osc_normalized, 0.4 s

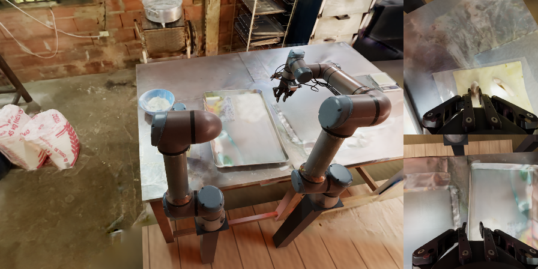R 536 -241 234, 0 1 -100, 8 100 1, 36. L 461 385 31, 0 0 -100, 47 88 0, 20. Camera -418 432 1167, 63 -12 -76, -19 -98 0

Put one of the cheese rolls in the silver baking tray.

[0.000, 0.000, 0.000, 0.000, 0.000, 0.000, 0.17, -0.002, 0.000, 0.144, 0.000, 0.000, 0.000, 1.00]
